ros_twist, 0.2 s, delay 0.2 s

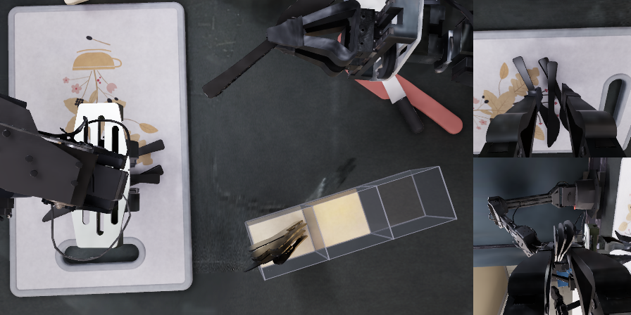R 30 -50 222, 13 99 0, -1 0 -100, 10. L -93 116 38, 0 -1 -100, -100 -1 0, 23. Camera -116 -2 709, 7 -2 -100, 0 -100 2

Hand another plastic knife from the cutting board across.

right_twist: {linear: {x: 0.000, y: 0.000, z: 0.000}, angular: {x: 0.00, y: 0.00, z: 0.00}}
right_gripper: {position: 0.000}
left_twist: {linear: {x: 0.004, y: 0.005, z: -0.028}, angular: {x: 0.02, y: -0.01, z: -0.03}}
left_gripper: {position: 0.023}
